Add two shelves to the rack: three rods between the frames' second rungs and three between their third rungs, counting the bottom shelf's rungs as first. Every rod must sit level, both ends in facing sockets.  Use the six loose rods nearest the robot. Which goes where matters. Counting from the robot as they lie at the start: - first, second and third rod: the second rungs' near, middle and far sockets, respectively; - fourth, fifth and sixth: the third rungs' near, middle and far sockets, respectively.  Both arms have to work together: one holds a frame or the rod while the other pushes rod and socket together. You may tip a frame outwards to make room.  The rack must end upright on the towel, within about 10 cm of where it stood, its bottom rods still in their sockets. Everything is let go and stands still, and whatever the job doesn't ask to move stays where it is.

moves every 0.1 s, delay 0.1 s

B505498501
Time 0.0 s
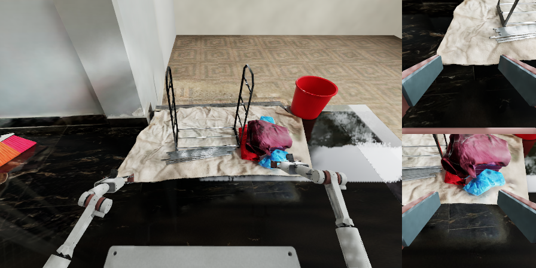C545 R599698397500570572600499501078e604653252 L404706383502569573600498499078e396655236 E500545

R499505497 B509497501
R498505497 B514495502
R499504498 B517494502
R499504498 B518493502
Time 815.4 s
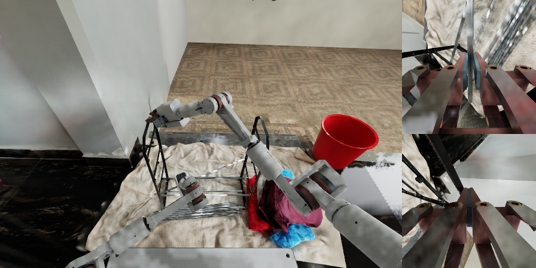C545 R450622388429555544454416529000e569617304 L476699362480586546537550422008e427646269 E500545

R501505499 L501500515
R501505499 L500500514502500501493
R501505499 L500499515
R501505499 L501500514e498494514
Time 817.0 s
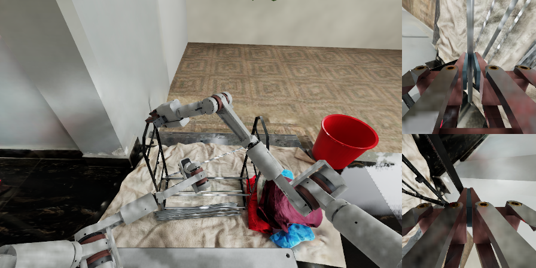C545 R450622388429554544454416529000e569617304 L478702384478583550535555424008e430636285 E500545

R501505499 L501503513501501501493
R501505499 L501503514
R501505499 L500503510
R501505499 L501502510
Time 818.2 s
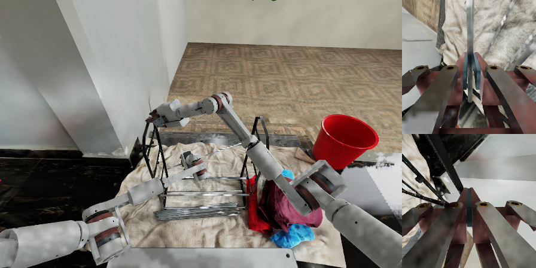C545 R450622388429554544454416529000e569617304 L478707399478582552533557425008e435626296 E500545

R501505499 L501504513500501500493
R501505499 L502504512500501500493
R501505499 L501504511501501501493
R501505499 L501502508
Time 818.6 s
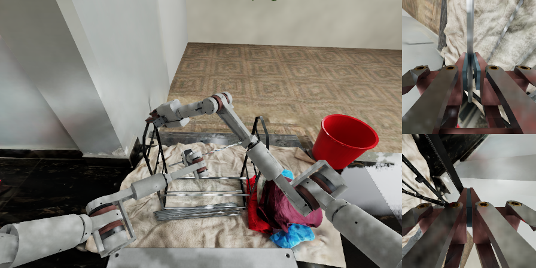C545 R450622388429554544454416529000e569617304 L479709404478582553531558425008e437623298 E500545

R501505499 L501503506500503500493
R501505499 L501505506501504500493
R502505499 L500506506501504500493
R501505499 L499505505500503500493
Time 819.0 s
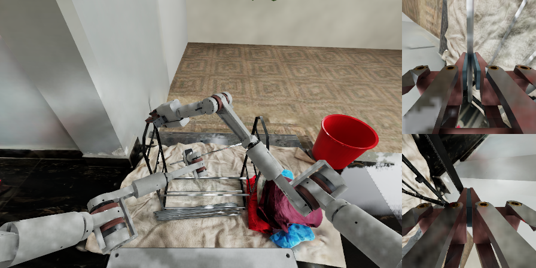C545 R450622388429554544454416529000e569617304 L480711406481581555528558424008e438622299 E500545

R501505499 L500505502501504500493
R501505499 L501506500501506500493
R501505499 L499507498501506501493
R501505499 L499505499501504501493
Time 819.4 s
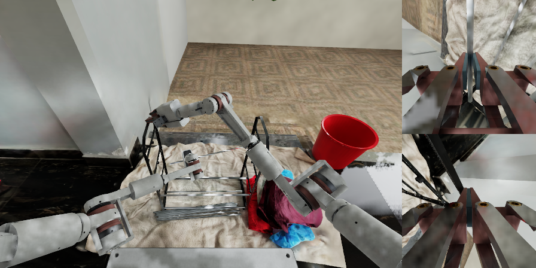C545 R450622388429554544454416529000e569617304 L480713407484580557522559423008e435624299 E500545

R502505499 L500505499500504500493
R502504499 L501504500500504500493
R501505499 L500504499501504500493
R501505499 L500504499501504500493
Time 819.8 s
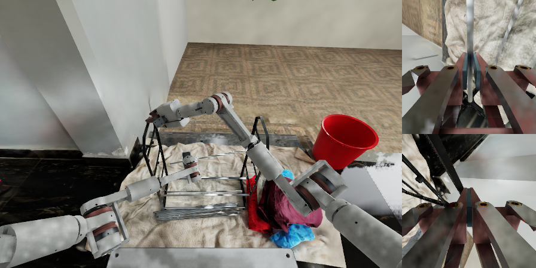C545 R450622388429555544454416529000e569617304 L480714407488580559517560422008e432626298 E500545

R501505500 L499505499500503500493
R501505499 L499504500500503500493
R501505499 L500503500500503500493
R501504499 L500504499501503500493e498506493
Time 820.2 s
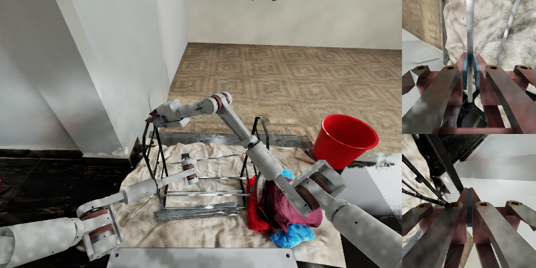C545 R450622388429554544454416529000e569617304 L480716407490580560513560421008e430627297 E500545

R501505499 L501504499501504500493e498507492
R502505499 L500505498500503500493
R501505499 L500504499500503500493
R501505499 L500504499500503500493
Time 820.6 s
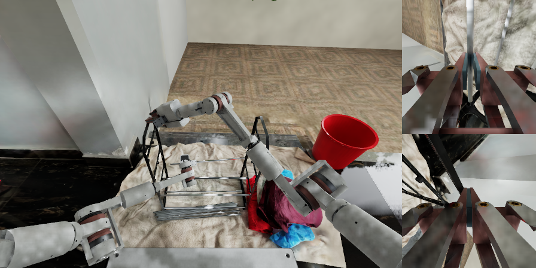C545 R450622388429555544454416529000e569617304 L480718406494579561508561421008e428629295 E500545

R501505499 L499502500
R502505500
R502505499
R501505499
R501505499
R501505499
R501505499
R501505499
R501505499
R501505499
R501504499
R501504500
R502505499
R502505499
R501505499
R501505499 L499500500
R501505499 L497500500500501500493
R501505499 L496501500
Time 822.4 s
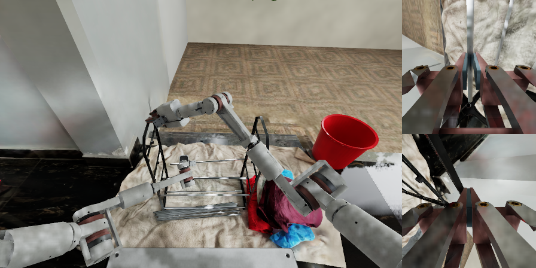C545 R450622388429555544454416529000e569617304 L480718406495579561507561421008e427630295 E500545

R501505499 L497501500500501500493
R501505499 L497501500
R501505499 L496501500500501499493
R501505500 L496501500500502499493
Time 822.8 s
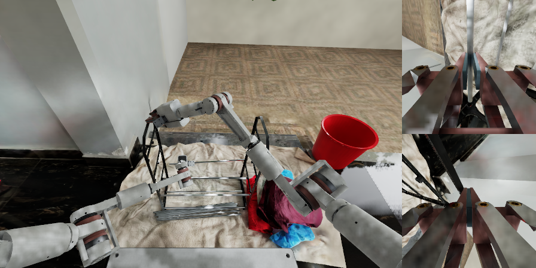C545 R450622388429555544454416529000e569617304 L478718406496579561506561421008e425631294 E500545

R501505499 L496500500
R502505499 L496500500e499504495
R501505499 L497501500e499504495
R501505499 L497502500500501500493
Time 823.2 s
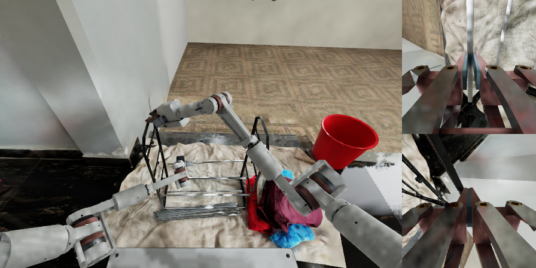C545 R450622388429554544454416529000e569617304 L476719406497579561505561421008e423632293 E500545

R501504499 L497500501
R501505499 L498500500
R502505499
R502505499
